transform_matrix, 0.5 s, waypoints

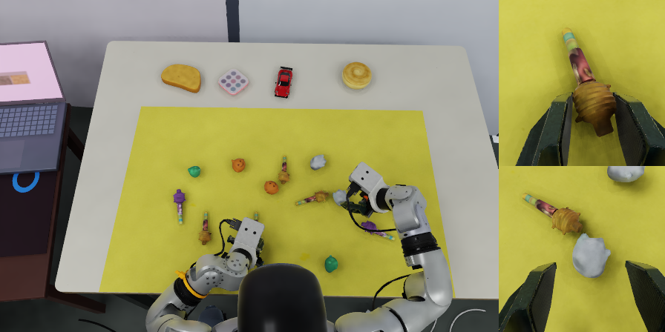R 336 -210 62, 38 48 -79, 77 -64 -2, 54. L 251 24 18, 65 -30 -70, -42 -91 0, 28. Camera -10 42 972, 43 -1 -90, -2 -100 0
right matrix: 0.518 0.766 0.380 0.336 0.597 -0.642 0.481 -0.210 0.613 -0.022 -0.790 0.062; gripper: 0.054
left matrix: 0.641 -0.415 0.645 0.251 -0.289 -0.910 -0.298 0.024 0.711 0.004 -0.703 0.018; gripper: 0.028

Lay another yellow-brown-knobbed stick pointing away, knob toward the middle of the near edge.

right matrix: 0.519 0.766 0.380 0.336 0.596 -0.643 0.481 -0.210 0.612 -0.023 -0.790 0.062
left matrix: 0.646 -0.413 0.642 0.251 -0.287 -0.911 -0.296 0.023 0.707 0.007 -0.707 0.016; gripper: 0.042
